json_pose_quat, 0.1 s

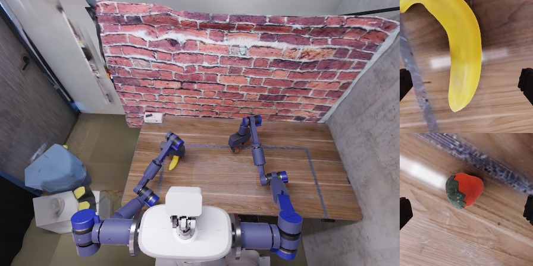R 619 -303 84, 3 0 -100, 48 -88 1, 82. L 525 126 79, 9 -1 -100, -17 -99 -1, 82. Camera -140 -45 1323, 57 0 -82, 3 -100 1
{"right": {"position": [0.619, -0.303, 0.084], "rotation": [0.003, 0.969, 0.247, 0.013], "gripper": 0.082}, "left": {"position": [0.525, 0.126, 0.079], "rotation": [0.000, -0.995, 0.086, -0.045], "gripper": 0.082}}

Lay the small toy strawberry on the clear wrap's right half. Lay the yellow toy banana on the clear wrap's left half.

{"right": {"position": [0.612, -0.300, 0.067], "rotation": [-0.001, 0.969, 0.246, 0.017]}, "left": {"position": [0.523, 0.123, 0.061], "rotation": [-0.001, -0.995, 0.087, -0.050]}}
